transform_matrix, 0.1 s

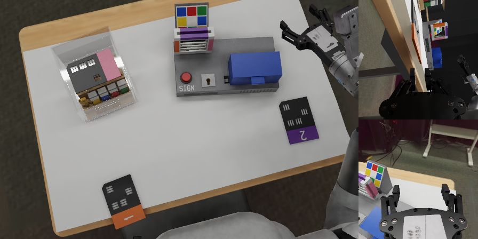R 464 -343 241, 94 23 -26, 25 -97 2, 70. L 102 145 4, 94 -33 -6, 0 -18 98, 16. Camera 116 32 1058, 24 -7 -97, -27 -96 0
right matrix: 0.250 0.245 0.937 0.464 0.086 -0.969 0.231 -0.343 0.965 0.023 -0.263 0.241; gripper: 0.070
left matrix: 0.332 0.002 0.943 0.102 0.928 -0.183 -0.326 0.145 0.172 0.983 -0.063 0.004; gripper: 0.016

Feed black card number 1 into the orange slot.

left matrix: 0.163 -0.008 0.987 0.129 0.982 -0.095 -0.163 0.145 0.095 0.995 -0.008 0.002
